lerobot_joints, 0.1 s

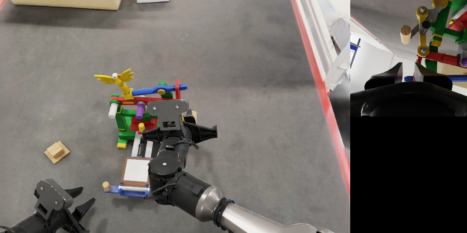R joints 54 108 -83 -70 59 79, 405 -43 228, 86 -17 -48, 4 96 -28, 19. L joints 5 72 -11 73 -34 -39, 253 206 87, 67 -47 -57, 62 78 8, 38. Camera 22 -23 795, 56 0 -83, 1 -100 0
{"right_j1.pos": 54.1, "right_j2.pos": 107.9, "right_j3.pos": -83.0, "right_j4.pos": -69.7, "right_j5.pos": 59.5, "right_j6.pos": 79.4, "right_grip.pos": 22, "left_j1.pos": 4.9, "left_j2.pos": 71.9, "left_j3.pos": -11.4, "left_j4.pos": 73.2, "left_j5.pos": -33.6, "left_j6.pos": -38.7, "left_grip.pos": 44}

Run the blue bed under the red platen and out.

{"right_j1.pos": 53.7, "right_j2.pos": 108.7, "right_j3.pos": -82.6, "right_j4.pos": -71.7, "right_j5.pos": 59.8, "right_j6.pos": 80.3, "right_grip.pos": 15, "left_j1.pos": 7.7, "left_j2.pos": 75.9, "left_j3.pos": -13.7, "left_j4.pos": 77.2, "left_j5.pos": -40.0, "left_j6.pos": -38.3, "left_grip.pos": 42}
